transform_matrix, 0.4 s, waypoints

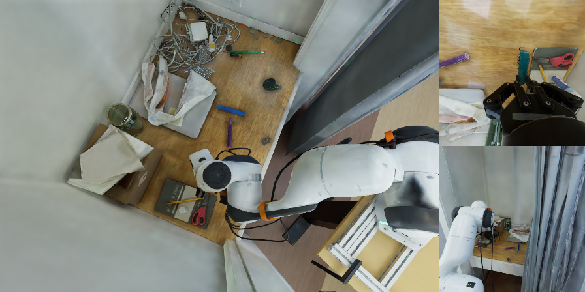R 597 402 69, 16 7 -98, -39 92 0, 22. Camera 498 421 1102, 13 -14 -98, -73 -68 0
matrix: -0.905 -0.394 0.161 0.597 -0.388 0.919 0.069 0.402 -0.175 0.000 -0.985 0.069; gripper: 0.022

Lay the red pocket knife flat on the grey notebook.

matrix: -0.917 -0.385 0.102 0.661 -0.360 0.912 0.198 0.481 -0.169 0.145 -0.975 0.072; gripper: 0.000
